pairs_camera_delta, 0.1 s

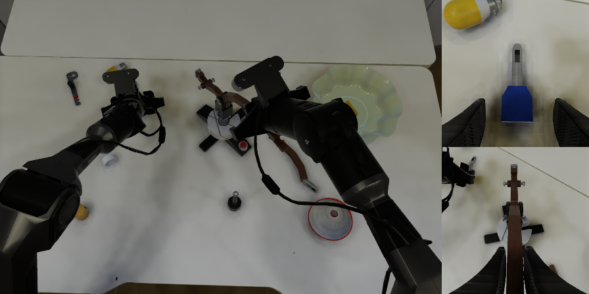R 55 -72 675, -35 -22 91, 84 -50 21, 12. L -212 -116 951, -11 -28 95, 98 -18 6, 51. Camera 863, 0 -38 -93

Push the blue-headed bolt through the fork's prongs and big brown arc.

R: rotation rx=+0.1 ry=+0.1 rz=-0.1 grip=-12 | L: position x=-1 y=-4 z=+7 rotation rx=+0.2 ry=-0.3 rz=+0.8 grip=+1
